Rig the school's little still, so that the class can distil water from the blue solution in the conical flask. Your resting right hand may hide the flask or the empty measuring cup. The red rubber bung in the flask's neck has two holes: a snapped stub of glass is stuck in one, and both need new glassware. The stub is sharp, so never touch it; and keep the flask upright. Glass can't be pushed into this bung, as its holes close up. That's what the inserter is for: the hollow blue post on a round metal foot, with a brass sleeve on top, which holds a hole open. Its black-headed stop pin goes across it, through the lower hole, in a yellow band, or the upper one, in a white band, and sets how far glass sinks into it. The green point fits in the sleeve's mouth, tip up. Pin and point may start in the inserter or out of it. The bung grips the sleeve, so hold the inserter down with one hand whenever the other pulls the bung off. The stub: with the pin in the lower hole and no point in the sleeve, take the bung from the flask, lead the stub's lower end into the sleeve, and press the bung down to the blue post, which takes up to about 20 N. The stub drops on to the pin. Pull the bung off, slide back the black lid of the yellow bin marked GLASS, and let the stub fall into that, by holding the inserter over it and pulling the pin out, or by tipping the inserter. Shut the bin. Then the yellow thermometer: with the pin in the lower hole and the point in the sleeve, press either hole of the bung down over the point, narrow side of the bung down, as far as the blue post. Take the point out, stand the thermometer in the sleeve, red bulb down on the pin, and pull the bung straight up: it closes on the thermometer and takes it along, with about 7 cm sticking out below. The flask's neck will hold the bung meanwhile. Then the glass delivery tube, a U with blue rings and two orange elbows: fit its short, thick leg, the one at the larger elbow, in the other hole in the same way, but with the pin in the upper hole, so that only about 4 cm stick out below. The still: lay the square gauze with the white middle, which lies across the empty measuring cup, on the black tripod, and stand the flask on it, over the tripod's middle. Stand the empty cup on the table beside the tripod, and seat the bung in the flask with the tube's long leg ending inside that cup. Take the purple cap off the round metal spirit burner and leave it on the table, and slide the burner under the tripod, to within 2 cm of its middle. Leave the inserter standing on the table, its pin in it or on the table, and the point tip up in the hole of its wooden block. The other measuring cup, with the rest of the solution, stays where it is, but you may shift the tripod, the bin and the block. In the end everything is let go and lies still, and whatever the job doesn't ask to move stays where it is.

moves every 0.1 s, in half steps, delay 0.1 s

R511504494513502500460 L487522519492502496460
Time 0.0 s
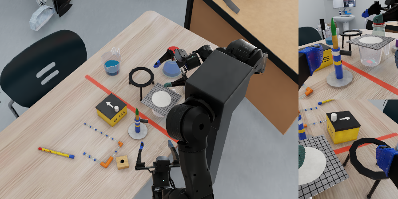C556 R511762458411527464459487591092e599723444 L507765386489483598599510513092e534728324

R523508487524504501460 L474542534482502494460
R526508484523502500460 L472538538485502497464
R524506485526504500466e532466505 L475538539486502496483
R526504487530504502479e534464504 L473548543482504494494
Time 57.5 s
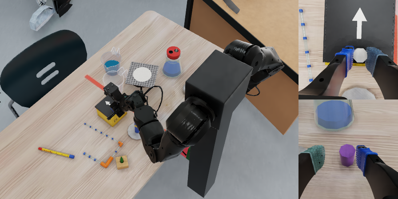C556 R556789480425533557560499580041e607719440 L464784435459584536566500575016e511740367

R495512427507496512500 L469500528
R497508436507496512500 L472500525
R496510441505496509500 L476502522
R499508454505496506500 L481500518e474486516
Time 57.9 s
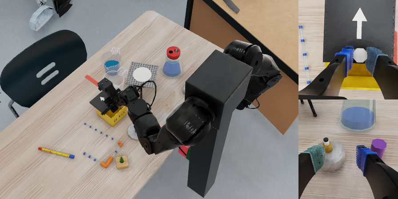C556 R554789468420523556557500582041e606724434 L458784439459584536566500575016e507738372

R500506469 L489500512e477488506
R503506482 L487500513
R504504492 L486500514
R502504493 L484500513
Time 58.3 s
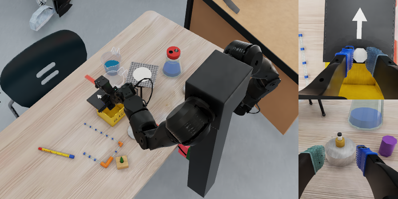C556 R553790465419520556557500582041e605725432 L455784442459584536566500575016e503736375

R503504495 L487500513
R503502495 L489500512
R502502493 L490500510
R502502493 L490502510e484488508
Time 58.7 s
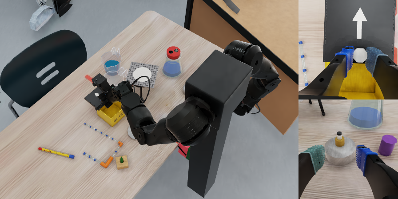C556 R554790465419521556557499582041e605726431 L453784444459584536566500575016e502734378

R502502493 L492502509e484488505
R502502493 L497500505
R502502493
R501502494
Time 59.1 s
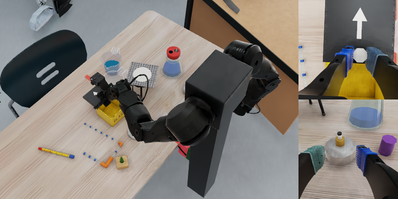C556 R554790464419521556557500582041e605726431 L452784445459584536566500576016e500733379

hold
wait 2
R476506512500500500494 L501500502500502500540
R452512526500500500494 L501500502502502499540
R445508534 L500500500500500500534
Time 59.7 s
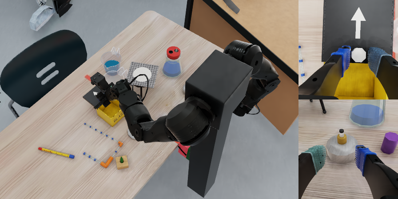C556 R550792465420522555557500582036e604727432 L452784446460584537566499575043e500733379

R455506534 L497500497498500501514
R478506518 L505474483
R491500508 L513448471501502504500
L509442467502504506500
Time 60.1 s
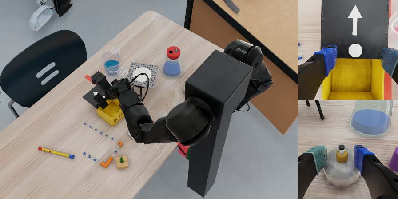C556 R544792469420521556557500582035e600729433 L454778445461583539567498574057e499734375

L514470445501508504500e495512427
L515486426502512506500
L518498414501512504500
L511504440498506504500
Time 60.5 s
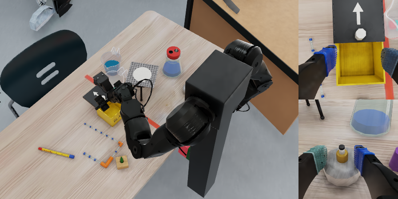C556 R545793469420521556557500582035e600729433 L458772434462581545574497568057e499735362

L507500442501506504500
L514492435504512505500
L514492416502514506500
L508500440498508504500
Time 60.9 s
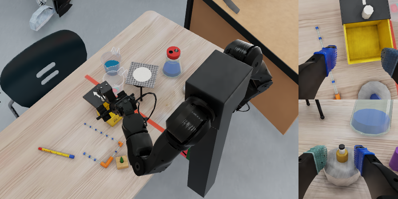C556 R545793469420521556557500582035e600729433 L462771424465579550579496561057e501735348

L509506441498506504500
L515504436504512505500
L517508419502514506500
L517518416499514506500
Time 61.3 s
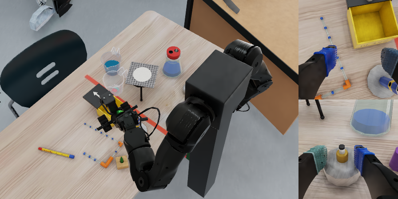C556 R544793469420521556557500582035e600729433 L465771413467576556584496555057e504730334

L520524417499514506500
L520528420498514504500
L521534421500514503500
L519540425500514503500
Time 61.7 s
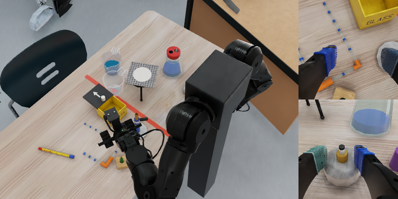C556 R544793469420521556557500582035e600729433 L468774400471571563589496545057e508722322

L521548421497514503500
L512532449497508503500
L512532449497510503500
L514532445502514506500
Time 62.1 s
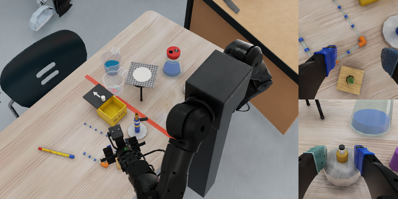C556 R544793469420521556557500582035e600729433 L472780391475569568592496538057e510716316

L516544431497512505500
L514532450497510503500
L511526460498508501500
L511522463500510503500
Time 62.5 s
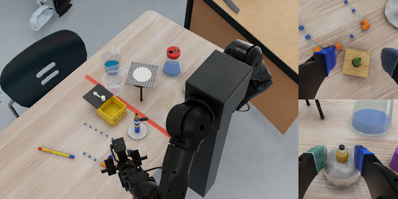C556 R544793469420521556557500582035e600729433 L473785381477567570595499532057e511714315

L514524463498508501500
L512520470498508501500
L510516477498506501500
L508514481
